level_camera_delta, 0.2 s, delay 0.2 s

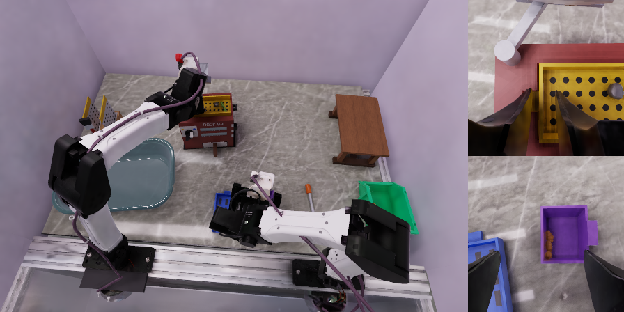R 69 775 285, 20 53 82, 97 1 -24, 85. L -127 665 576, -4 57 82, 100 -1 6, 22. Camera 849, 1 87 50, 100 -1 0

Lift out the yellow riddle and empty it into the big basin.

R507503491500501501501 L500500500500500500478
